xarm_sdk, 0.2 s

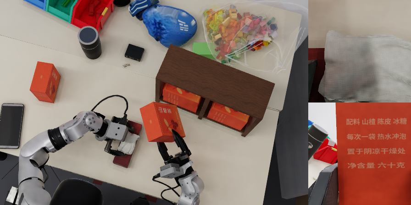R 303 -135 200, 67 69 27, 43 -66 62, 49. L 280 -16 48, -4 -75 -66, -100 4 1, 81. Camera 42 -174 1392, 28 8 -96, 30 -95 0
right.set_servo_cartesian([302.8, -134.9, 200.1, 66.4, -47.5, 153.8])
right.set_gripper_position(513)
left.set_servo_cartesian([279.6, -16.5, 47.9, 179.4, -48.5, -92.0])
left.set_gripper_position(838)

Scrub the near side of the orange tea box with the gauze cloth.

right.set_servo_cartesian([311.6, -138.2, 194.0, 75.3, -41.1, 139.6])
right.set_gripper_position(76)
left.set_servo_cartesian([280.3, -15.6, 44.7, 179.3, -48.0, -91.5])
left.set_gripper_position(850)
